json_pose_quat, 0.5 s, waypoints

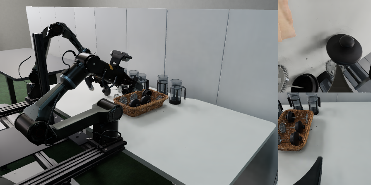R 107 -313 273, 85 1 -53, -1 -100 -2, 98. L 359 182 92, 59 36 -73, 15 83 53, 43. Camera -487 -923 558, 68 64 -35, 69 -72 1
{"right": {"position": [0.107, -0.313, 0.273], "rotation": [0.008, -0.874, 0.009, -0.485], "gripper": 0.098}, "left": {"position": [0.359, 0.182, 0.092], "rotation": [0.278, 0.156, 0.916, 0.243], "gripper": 0.043}}

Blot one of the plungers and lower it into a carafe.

{"left": {"position": [0.365, 0.210, 0.038], "rotation": [0.277, 0.197, 0.904, 0.258], "gripper": 0.042}}
